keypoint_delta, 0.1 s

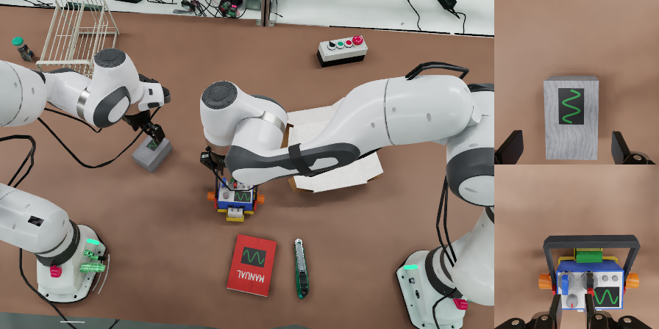R -48 917 415, 0 100 0, 100 0 -6, 26. L -306 984 568, 0 100 0, 84 0 -54, 84. Camera 1110, 1 90 43, 100 -1 0

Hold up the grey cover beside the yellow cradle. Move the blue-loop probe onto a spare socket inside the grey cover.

R495504499495501502504501501 L500500501501500498501500499
